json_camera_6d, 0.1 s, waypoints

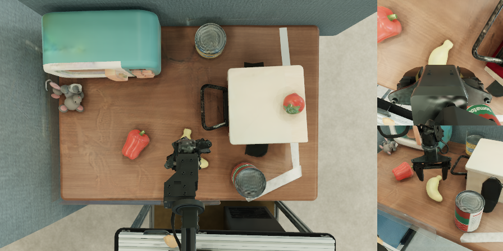R 1 57 711, 3 -3 100, 88 -47 -4, 56. Camera 769, -2 3 -100
{"arm": {"position": [0.001, 0.057, 0.711], "rotation": [-0.470, -0.883, -0.015, 0.882, -0.469, -0.039], "gripper": 0.056}}

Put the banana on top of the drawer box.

{"arm": {"position": [0.001, 0.059, 0.745], "rotation": [-0.468, -0.884, 0.003, 0.883, -0.468, -0.023], "gripper": 0.056}}
